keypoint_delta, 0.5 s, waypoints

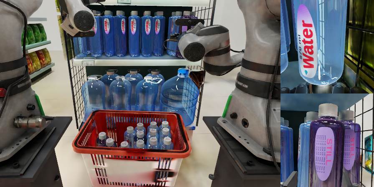R 222 75 962, 10 -9 99, 100 1 -10, 72. L -320 -33 972, -37 -11 92, -93 0 -37, 30. Camera 735, 0 39 92, 100 -1 0

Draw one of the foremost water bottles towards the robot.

R587567437424497463410496525 L501505482528497511472498488
